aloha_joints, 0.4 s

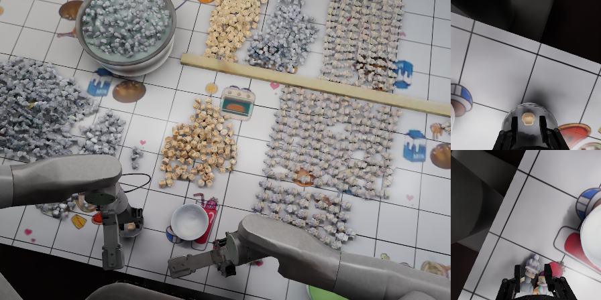R joints 50 34 -93 -117 -5 51 55, 193 -22 30, -11 24 -97, 89 45 1, 34. L joints -89 60 127 -116 13 -12 -59, 231 221 32, -20 -7 -98, -33 94 0, 32. Camera 137 -48 1104, 30 6 -95, 21 -98 0
[-1.551, 1.039, 2.220, -2.024, 0.230, -0.208, -1.023, 0.45, 0.873, 0.599, -1.625, -2.038, -0.094, 0.891, 0.955, 0.48]

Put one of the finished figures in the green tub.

[-1.551, 1.039, 2.220, -2.024, 0.230, -0.208, -1.023, 0.45, 0.854, 0.592, -1.634, -2.009, -0.100, 0.872, 0.938, 0.43]
